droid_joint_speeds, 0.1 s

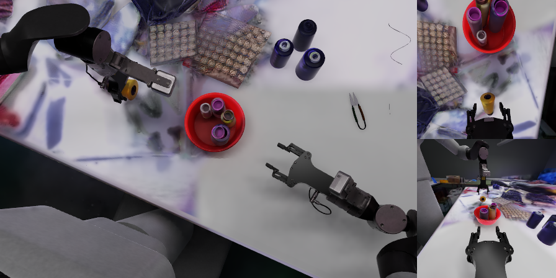R joints 34 63 -86 -64 71 -53 64, 324 -230 104, 18 97 -16, 98 -17 5, 47. L joints -60 47 82 -104 8 57 -71, 365 183 90, 2 -1 -100, -100 -2 -2, 70. Camera 215 -142 856, 12 11 -99, 37 -93 -5

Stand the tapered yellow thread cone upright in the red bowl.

[0.00, 0.00, 0.00, 0.00, 0.00, 0.00, 0.00, 0.33, -0.32, 0.03, 0.38, 0.10, -0.74, 0.15, 0.42, 0.00]
